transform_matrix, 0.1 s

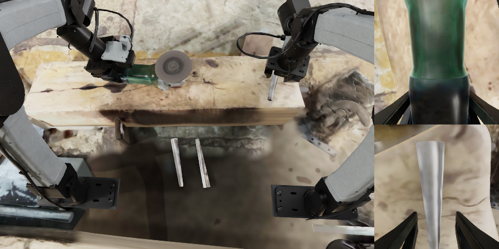R 356 -235 167, 5 -3 -100, -27 -96 1, 49. L 349 230 183, -7 -40 -91, -99 14 1, 58. Camera 14 9 787, 28 3 -96, 4 -100 -2
right matrix: 0.962 -0.269 0.048 0.356 -0.268 -0.963 -0.027 -0.235 0.054 0.013 -0.998 0.167; gripper: 0.049
left matrix: -0.127 -0.989 -0.070 0.349 -0.905 0.145 -0.399 0.230 0.405 0.012 -0.914 0.183; gripper: 0.058

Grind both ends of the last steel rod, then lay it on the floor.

right matrix: 0.961 -0.272 0.054 0.356 -0.272 -0.962 -0.017 -0.233 0.056 0.002 -0.998 0.159; gripper: 0.050
left gripper: 0.017
